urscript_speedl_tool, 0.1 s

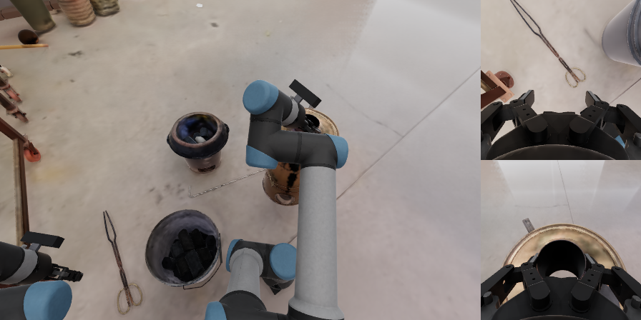R 222 497 493, 63 68 38, 51 0 -86, 69. L -521 715 84, 1 100 0, 99 -1 -15, 85. Camera 1035, 0 82 58, 100 0 0

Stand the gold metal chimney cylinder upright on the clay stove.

speedl(in_tool([0.056, -0.130, -0.127, 0.30, 0.01, -0.27]), a=5) # right
rq_move(168) # right
speedl(in_tool([0.000, 0.000, 0.000, 0.00, 0.00, 0.00]), a=5) # left
rq_move(0) # left
